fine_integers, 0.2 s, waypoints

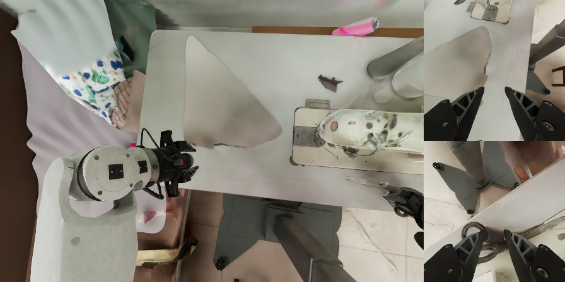R 299 -78 49, 6 6 -100, 57 82 8, 36. L 370 473 111, 10 -42 -90, -98 -21 -1, 40. Camera 380 379 599, 9 9 -99, 7 -99 -9
29900,-7799,4874,9209,29574,1165,3638,36951,47350,11078,21954,-17846,5006,4013

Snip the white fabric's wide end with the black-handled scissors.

31069,-10069,3176,10217,29653,224,0,36959,47345,11083,21964,-17839,5008,4098
